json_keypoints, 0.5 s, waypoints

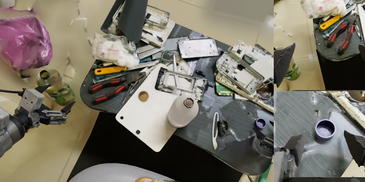R 419 -291 321, 54 45 -71, 64 -77 0, 57. L 297 325 426, 78 -24 -58, -26 -96 4, 92. Camera 125 37 1235, 29 10 -95, 31 -95 0
{"right": {"points": [354.1, -345.6, 406.3, 393.9, -261.7, 321.0, 443.4, -320.8, 320.8]}, "left": {"points": [203.8, 353.2, 495.9, 282.5, 270.7, 428.5, 311.7, 378.9, 423.6]}}

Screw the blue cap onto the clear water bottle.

{"right": {"points": [362.4, -335.6, 391.7, 404.1, -252.5, 306.8, 452.3, -311.1, 307.0]}}
